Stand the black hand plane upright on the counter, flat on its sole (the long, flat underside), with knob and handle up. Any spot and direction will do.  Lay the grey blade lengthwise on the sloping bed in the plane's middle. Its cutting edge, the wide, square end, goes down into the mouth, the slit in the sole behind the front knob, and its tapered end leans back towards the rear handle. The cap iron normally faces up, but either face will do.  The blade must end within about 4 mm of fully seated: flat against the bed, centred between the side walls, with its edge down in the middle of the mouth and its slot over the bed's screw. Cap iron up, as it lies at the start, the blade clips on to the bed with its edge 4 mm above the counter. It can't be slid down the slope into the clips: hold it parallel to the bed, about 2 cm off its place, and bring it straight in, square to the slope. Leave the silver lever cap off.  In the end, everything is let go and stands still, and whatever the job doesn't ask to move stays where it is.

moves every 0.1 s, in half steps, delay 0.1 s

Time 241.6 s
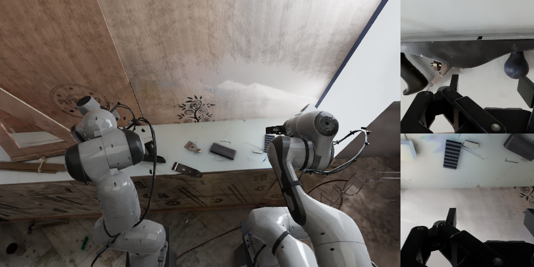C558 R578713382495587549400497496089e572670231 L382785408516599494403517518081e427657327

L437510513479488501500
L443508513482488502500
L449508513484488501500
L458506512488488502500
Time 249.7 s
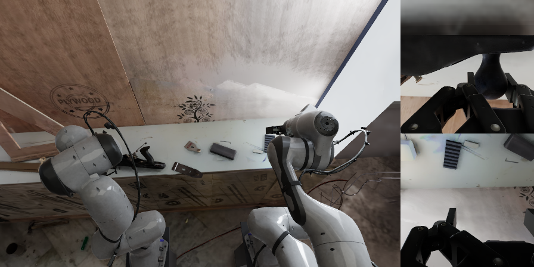C558 R578713382495587549400497496089e572670231 L371795399527577557404513526043e412654319

L496468482556502496490
L494476483552502498490
L494484487546502498490
L491492492541502497490
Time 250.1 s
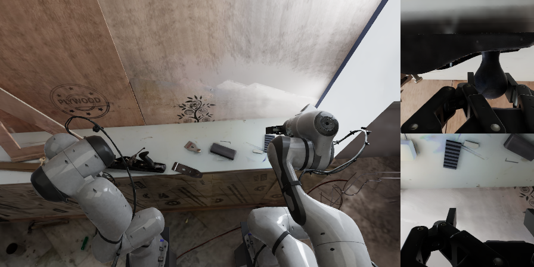C558 R578713382495587549400497496089e572670231 L371794394528561574405508530043e408655316

L490492501529500499490
L489498504527500498490
L489502504525500498490
L489504504524500496490
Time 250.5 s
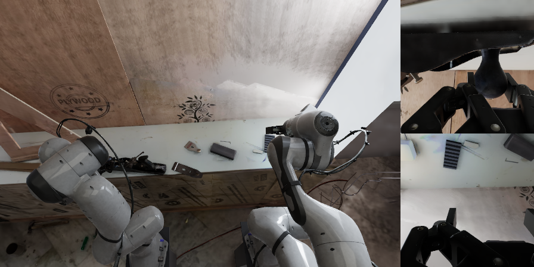C558 R578713382495587549400497496089e572670231 L372794392529550582405504532043e403657317

L488508502524498496490
L487512500522498497490
L487516500522498497490
L488516502520498496490
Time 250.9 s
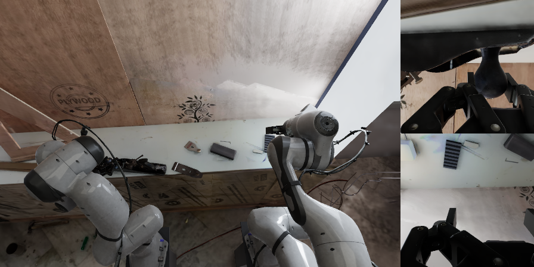C558 R578713382495587549400497496089e572670231 L372795390530541586405501532043e399659318

L487514506514498497490e479532532
L487516506508498497490e487526530
L487516506
L488516508
